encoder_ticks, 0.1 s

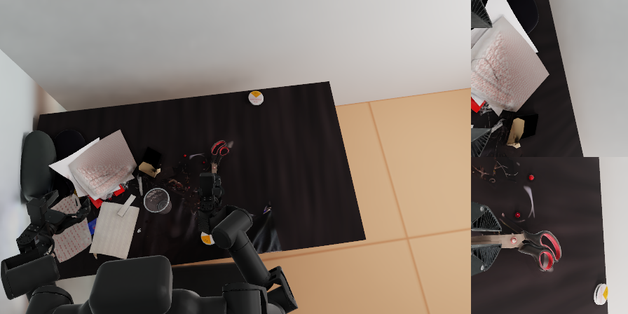R joints 4 -19 20 -126 -53 54 -54, 445 -140 83, 72 -2 -69, -2 -100 1, 17. L joints 23 12 27 -154 -5 72 -47, 373 322 209, 78 -23 -58, -28 -96 0, 108. Camera 117 -212 1386, 30 -1 -95, -3 -100 0
2090,1826,2271,619,1444,2658,1436,17,2307,2187,2358,295,1989,2862,1510,108

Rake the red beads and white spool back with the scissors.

2005,1806,2182,685,1370,2731,1462,0,2307,2187,2358,295,1989,2862,1510,108
